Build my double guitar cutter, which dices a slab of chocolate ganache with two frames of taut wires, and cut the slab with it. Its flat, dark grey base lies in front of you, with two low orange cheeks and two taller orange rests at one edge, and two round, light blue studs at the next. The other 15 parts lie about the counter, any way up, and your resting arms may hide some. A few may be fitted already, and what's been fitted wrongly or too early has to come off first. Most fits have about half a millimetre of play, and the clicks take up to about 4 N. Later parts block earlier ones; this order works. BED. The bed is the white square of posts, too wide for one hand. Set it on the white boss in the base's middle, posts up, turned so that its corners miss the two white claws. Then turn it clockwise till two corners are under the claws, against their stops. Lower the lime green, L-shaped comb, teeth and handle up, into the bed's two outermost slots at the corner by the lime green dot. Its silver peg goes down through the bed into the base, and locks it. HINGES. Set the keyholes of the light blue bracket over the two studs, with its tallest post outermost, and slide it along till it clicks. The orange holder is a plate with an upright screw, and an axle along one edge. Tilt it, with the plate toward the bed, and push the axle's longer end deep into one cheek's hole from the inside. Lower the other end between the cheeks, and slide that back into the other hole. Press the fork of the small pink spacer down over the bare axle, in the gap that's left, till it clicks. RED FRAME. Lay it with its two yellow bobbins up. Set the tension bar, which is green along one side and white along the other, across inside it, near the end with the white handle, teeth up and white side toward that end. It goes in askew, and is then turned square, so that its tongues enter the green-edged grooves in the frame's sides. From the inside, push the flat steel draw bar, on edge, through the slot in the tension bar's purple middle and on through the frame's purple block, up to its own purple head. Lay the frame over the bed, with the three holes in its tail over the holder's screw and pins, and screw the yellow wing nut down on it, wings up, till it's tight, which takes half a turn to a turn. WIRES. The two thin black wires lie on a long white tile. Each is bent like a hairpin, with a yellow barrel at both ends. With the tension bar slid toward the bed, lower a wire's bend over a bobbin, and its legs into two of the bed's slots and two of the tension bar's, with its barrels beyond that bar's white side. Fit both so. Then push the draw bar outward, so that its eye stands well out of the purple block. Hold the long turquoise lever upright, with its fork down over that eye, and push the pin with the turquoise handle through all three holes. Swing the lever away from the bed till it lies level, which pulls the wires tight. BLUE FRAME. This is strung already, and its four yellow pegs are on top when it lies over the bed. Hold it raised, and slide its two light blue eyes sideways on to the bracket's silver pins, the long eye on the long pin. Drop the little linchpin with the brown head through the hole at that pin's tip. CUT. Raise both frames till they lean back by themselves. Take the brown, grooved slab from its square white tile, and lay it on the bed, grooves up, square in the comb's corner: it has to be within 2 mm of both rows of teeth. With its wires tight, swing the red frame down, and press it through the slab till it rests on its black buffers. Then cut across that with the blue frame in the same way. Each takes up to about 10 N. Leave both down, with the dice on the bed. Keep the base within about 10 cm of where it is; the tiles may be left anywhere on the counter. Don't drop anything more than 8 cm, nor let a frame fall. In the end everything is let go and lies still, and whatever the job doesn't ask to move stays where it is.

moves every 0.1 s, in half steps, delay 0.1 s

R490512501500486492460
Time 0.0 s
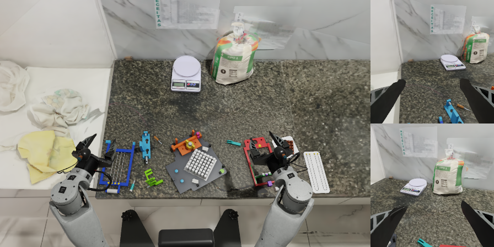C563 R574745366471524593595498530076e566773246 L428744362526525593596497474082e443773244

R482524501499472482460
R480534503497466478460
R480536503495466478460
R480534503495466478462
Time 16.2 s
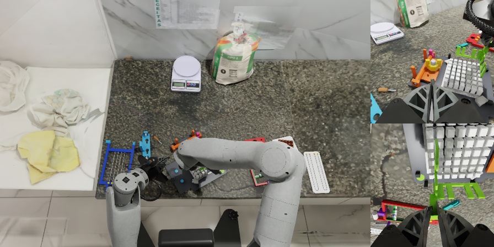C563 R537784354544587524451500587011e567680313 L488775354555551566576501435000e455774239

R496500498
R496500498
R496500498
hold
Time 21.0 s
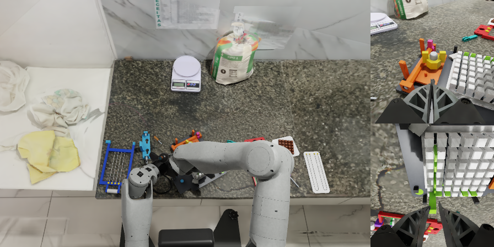C563 R532790353543587525450500587018e560680315 L498796366556552565576500435000e463773244

R477476521488472507529 L506502502
R478478531488468507517
R480484535488468507500
R482490533486470507500
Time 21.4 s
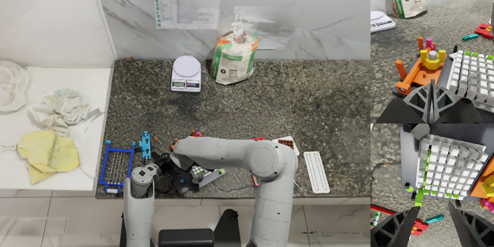C563 R526787357532592524430505572046e561677314 L498796366556552565576500435000e464773245

R482492535486470507500
R480494535487470509500
R480496533489468509500
R480498533489468509500
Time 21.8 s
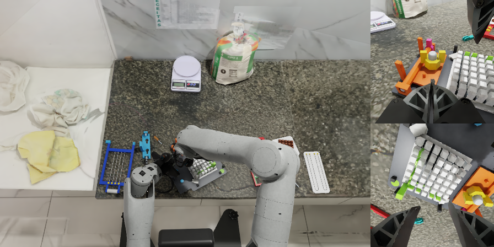C563 R522786363521595521415508552046e561678314 L498796366556552565576500435000e464773245

R480498533487470509500 Le488502499
R478498535487470509500 Le488502499
R478500535488470507500 L496504500
R476504534488468507500
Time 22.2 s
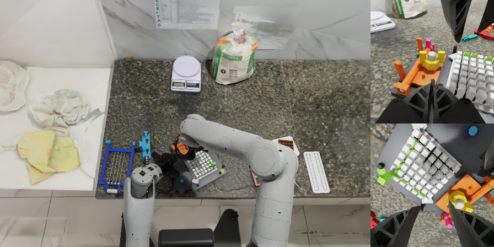C563 R517786369512598515405507529046e561681315 L499796366556551565576500435000e463774245

R476504534487468509500e491538513
R480508531487472509500e491542513
R482510527488476507500
R485510523492482506500
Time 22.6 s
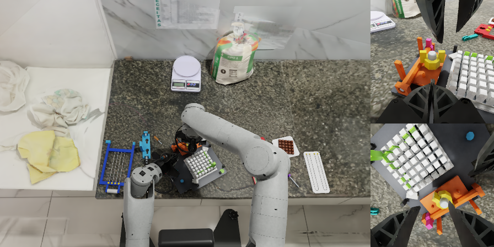C563 R513788374505600506400504506046e558687317 L499796366556551565576500435000e463774245

R487508519494486504500
R493508514496490502500
R491508511496492504500
R493508510496492504500
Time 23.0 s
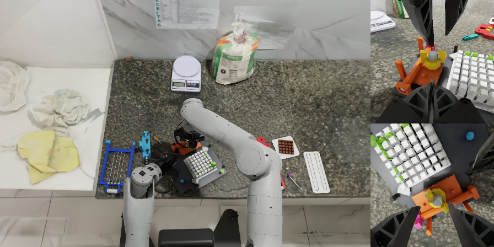C563 R511790377501600503400502496046e555692318 L498796366556552565576500435000e462774245

R493506510498492502500
R493506510498492502500
R493506510496492502500
R496502506
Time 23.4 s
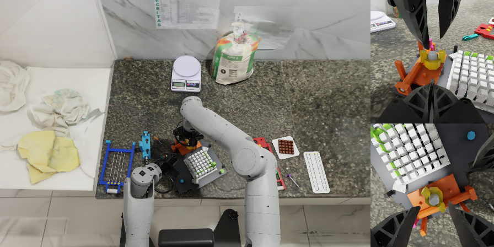C563 R510791378500600500401500490046e552695318 L498796366556552565576500435000e462774245

R498500504
hold
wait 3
Re480478497
Re457458493
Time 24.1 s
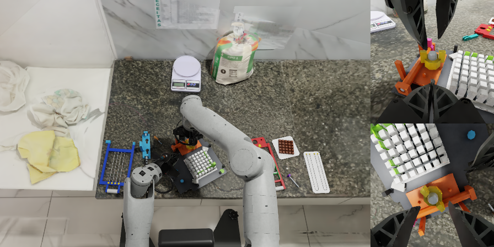C563 R508792378498600499401498490046e549694318 L498796366556552565576500435000e462774245

R510496505e443454487
R510496505e437460486
R500492506e427464480
R494488506e418470477
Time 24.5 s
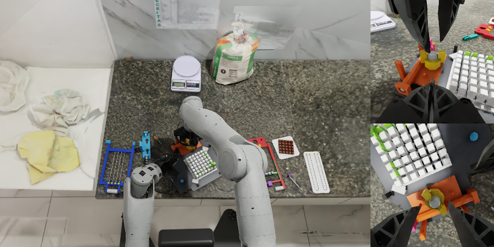C563 R511793377501600499401501489046e542689317 L498796366556552565576500435000e462774245

R493484510
R495484510
R490490507e461486486
R492494502e463490488
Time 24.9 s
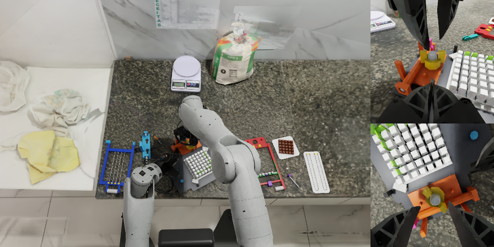C563 R509792378499600499401499489046e536687315 L498796366556552565576500435000e462774245

R506494508
R502496504
hold
hold
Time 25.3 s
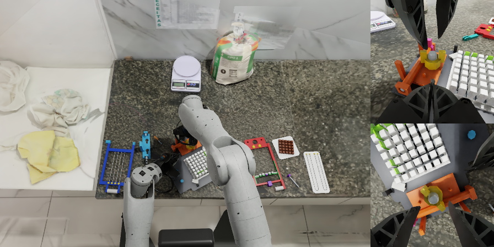C563 R510791379500600500401500490046e533686314 L498796366556552565576500435000e462774245

hold
hold
hold
hold
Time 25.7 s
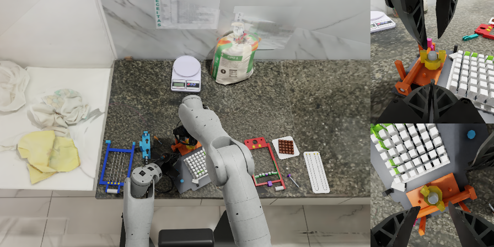C563 R510791379500600500401500490046e533687314 L498796366556552565576500435000e462774245

R500526500 L506512508
R500548502 L511522513
R500544500 L511516509
R500532502e519524509 L513516511
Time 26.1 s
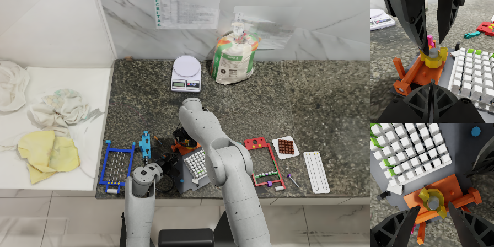C563 R510798379500600500401500489046e534691315 L500800368555552565576500435000e463773246

R500528504e521522509 L515522515
R494522500 L513516509
R496510500502500502475 L510512505
R500500504502500502475 L508514506
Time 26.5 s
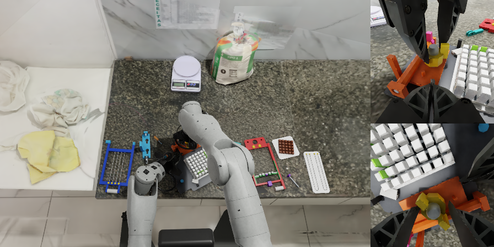C563 R510802379500600500401500489036e535694316 L501803370555552565576501435000e464773248

R500498500500502502485 L506514504
R500500500500502500489 L504510502
R500500502500466500489e516506505 L502504502e490502499
R500500502500430500489e518506505 Le490502499
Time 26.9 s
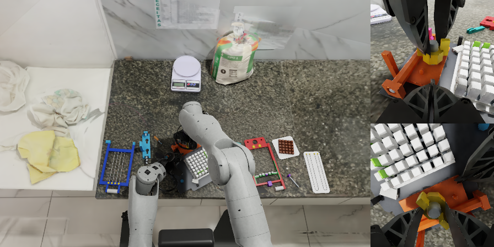C563 R510802379500600501403500475033e536694316 L502806370556551565576500435000e464773248

R498500500500416502490
R498500498500408500490
R498500498500402500490
R500500498500396500490
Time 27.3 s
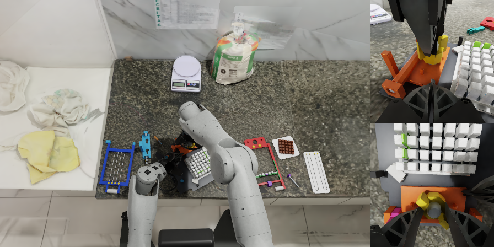C563 R510801379499600501430500428033e536694317 L502806370556552565576500435000e463773248

R500498498498412500490
R500496500498440498490
R498498502500440498490
R500500502500424500490
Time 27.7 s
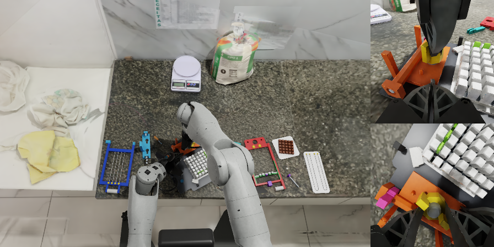C563 R510801379500600499477499403033e534694316 L502806370556552565576500435000e463773248

R500498502500418500490
R500498502502420500490
R500500500502420500490
R500500500500418500490
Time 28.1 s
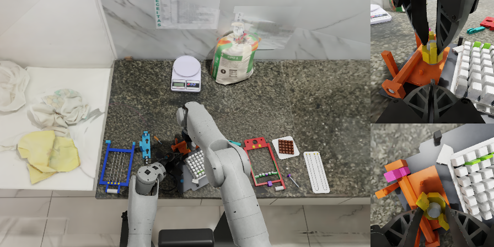C563 R510801379500600500530500404033e532694315 L502806370556552565576500435000e463773248

R500498500500438500490e504500502
R500496500500458500490e508500502
R496498500498444502490
R498500500500424502490
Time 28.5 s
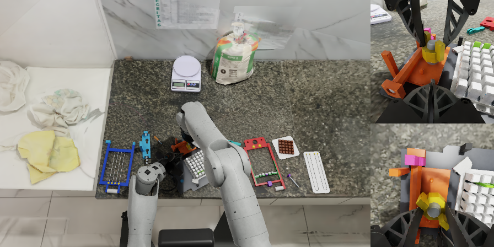C563 R510800379500600499568499427033e532693315 L502806370556552565576500435000e463773248

R500500500500420500490
R500498500500420500490
R500498500500418500490
R500500500500420500490
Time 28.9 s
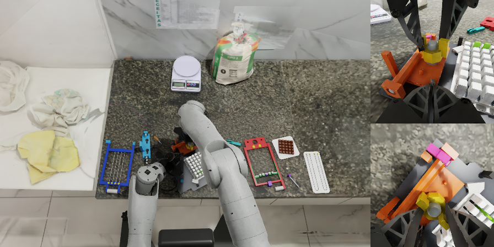C563 R510801379500600500598500480033e530693315 L502806370556552565576500435000e463773248

R500498500500440500490e514498505
R500496500500458500490e520496507
R498494500498480504490
R498490500
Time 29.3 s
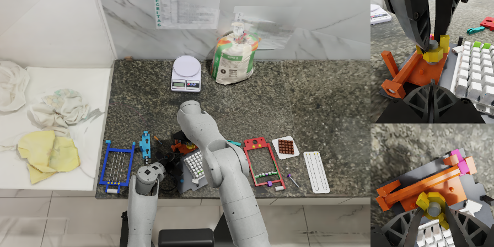C563 R510800379501600500599499514033e531692315 L502806370556552565576500435000e463773248

R500490500
R498488500
R500494500
R500496500
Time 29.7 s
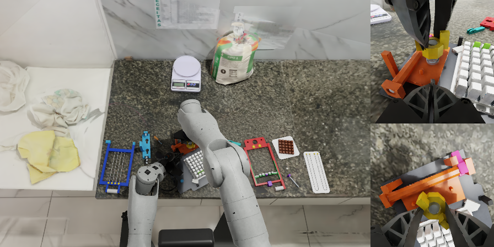C563 R510798379500600500599500514033e531691315 L502806370556552565576500435000e463773248

hold
hold
R500484498
R500470498
R508460498500502500490
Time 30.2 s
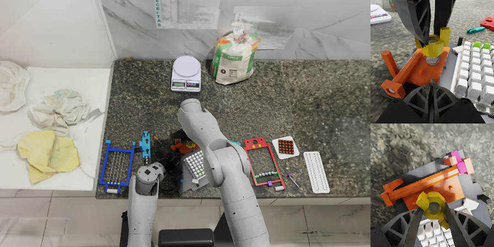C563 R510795379500600500599500514033e532689314 L502806370556552565576500435000e463773248

R518458495500504502490
R541466489500506502490
R561476484500506500490
R567482478498508500490
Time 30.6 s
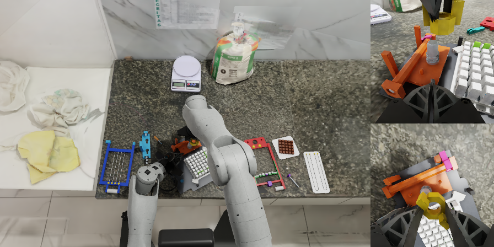C563 R517789377500600500599500511033e536680313 L502806370556552565576500435000e463773248

R567488478498508500490e542460493 L498490496
R573494480500508500490 L496480494
R567498478500508502490 L494474492
R567500478498508500490 L487468487
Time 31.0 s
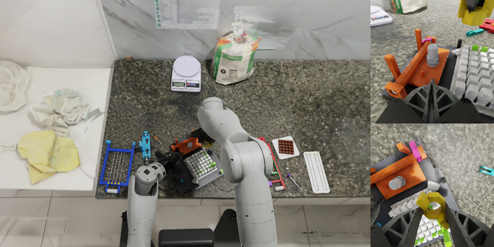C563 R531787374499600500600501505033e543673312 L501802370556551565576500435000e462774247

R571502478498508500490 L479462483
R571502480500508500490e513480491 L475460481500502502500
R569516480500508500490e504492496 L461456492498510504538
R569530482500506498490 L450450505498518506538
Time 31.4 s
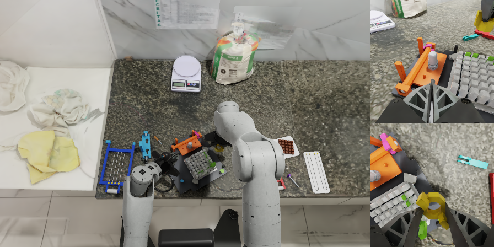C563 R544788370499600500600501500033e547670311 L498795366558553562573499432009e457774248

R565536478498506498490 L441446518500518508528
R555548481498506498490 L439458518500520508508
R547558485 L437472518498524508500
R539560486498504498490 L435480518498522508500
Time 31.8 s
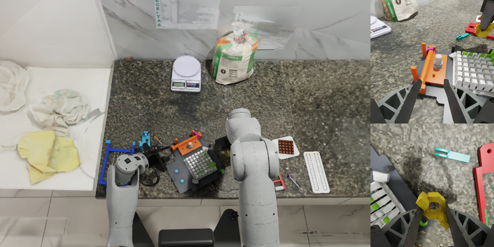C563 R555798367498600500600502497033e546674312 L487787368565556551561501421037e443772258

R528550492 L431486520499524510500
R514544497 L425492519497528510500e406454562
R508532498e468532508 L439494518496518508500e417456547
R504520498e458526503 L435498518497520510500
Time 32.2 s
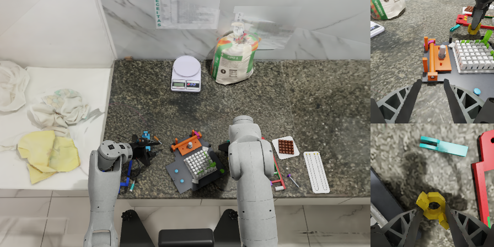C563 R558806366498600499600502495033e545680315 L474785371569561538547502412037e429765269

R506512502 L435502514497528510500
R506508502 L439498518498518508500
R500504502 L445502517498518506500e451442545
Re476510499 L441514514494526506500e453430557
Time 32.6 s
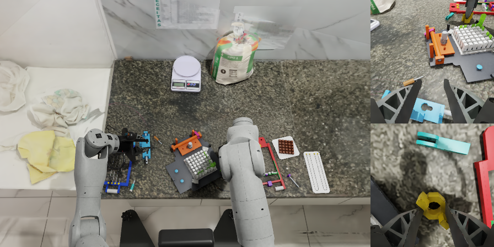C563 R558808366500600499600500496033e540683315 L465787372573564524530502405037e420755279

Re472512498 L433514516495520510500
R506500500500500498514 L447518517498518508500
R504500500500502500513 L451536515498520506500
R500500498500500500509 L455540513496518504500e504432564
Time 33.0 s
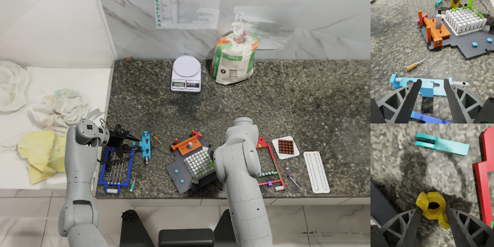C563 R559808366500600499600500495043e538684315 L452793375571569511515501401037e416745289

L473520512496512504500
R500482500 L483502509498504504500
R500468500e479486491 L500494504
R500464502e479482489 L504500500
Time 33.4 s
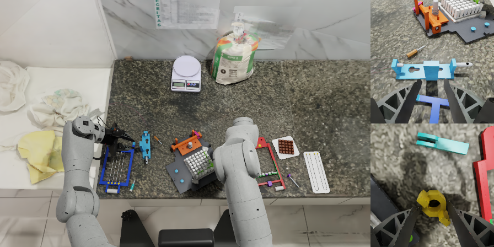C563 R558805366499600499600501496044e537683314 L448796376571571507510500401037e417738295

R504480500 L504500498e488490497
R504484500 L506500498e484488497
R500482498 L494502498
R500480500
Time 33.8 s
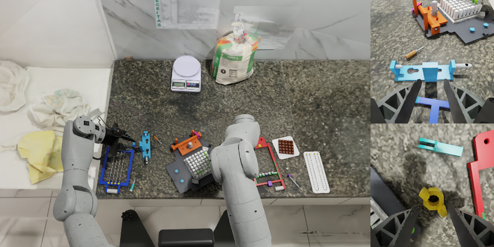C563 R558801366500600500600500495044e535681313 L448796376570571506509500400037e416736295

R500484500 L504498500
R500486500 L506500500
R500488500
R502488500 Le484486497
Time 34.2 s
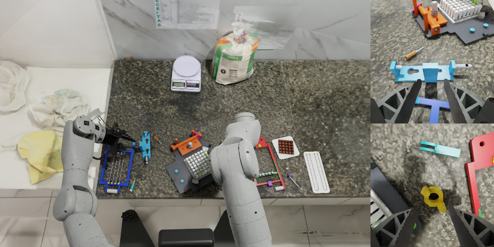C563 R558798366500600500600500495044e535679312 L449796376571570506509500400037e415736295

R502488498 Le484484497
R500492500 L490504497
R500498500
hold
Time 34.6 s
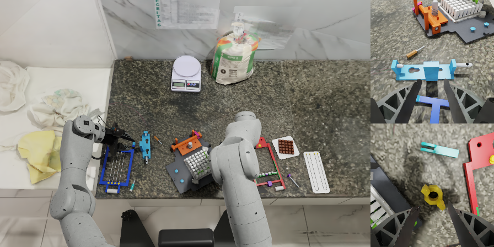C563 R558797366500600499600500495044e535678312 L448796376570571507510500400037e414734296

hold
hold
hold
hold
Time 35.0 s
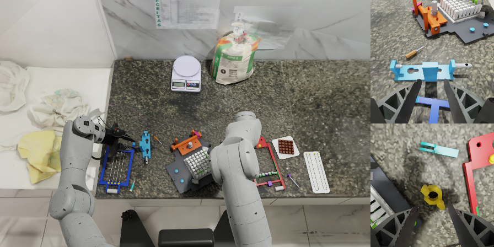C563 R559797366500600499600500495044e535678312 L448796376571570506509499400037e414734295

hold
hold
L522518503
L542538505500498502500
